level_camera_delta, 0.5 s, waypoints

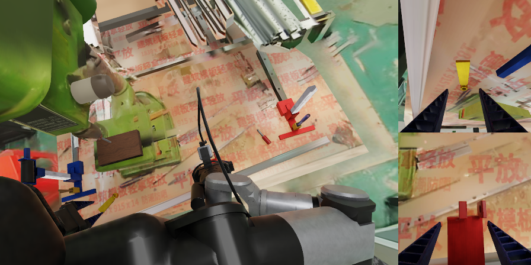R -44 808 115, -14 87 48, 96 0 28, 81. L -474 786 -45, 27 92 29, -72 0 70, 53. Camera 843, -11 95 29, 99 11 0

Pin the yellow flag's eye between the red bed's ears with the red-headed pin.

R518465486502498500501 L500500500500500500499
